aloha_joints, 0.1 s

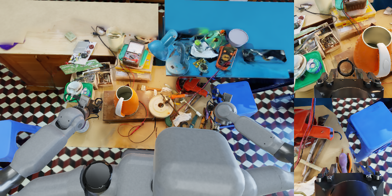R joints 6 16 -61 117 132 -19 61, 435 -324 118, 36 -9 -93, -26 -97 0, 40. L joints 164 -16 -118 -135 -90 42 -16, 376 341 235, 57 -10 -82, -32 -94 -10, 45. Camera 16 59 1258, 37 1 -93, 8 -100 2
[2.858, -0.272, -2.064, -2.351, -1.576, 0.725, -0.282, 0.51, 0.101, 0.271, -1.058, 2.045, 2.300, -0.339, 1.064, 0.45]

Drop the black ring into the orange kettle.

[2.999, -0.235, -2.270, -2.266, -1.269, 0.724, 0.141, 0.29, 0.101, 0.271, -1.058, 2.045, 2.300, -0.339, 1.064, 0.46]
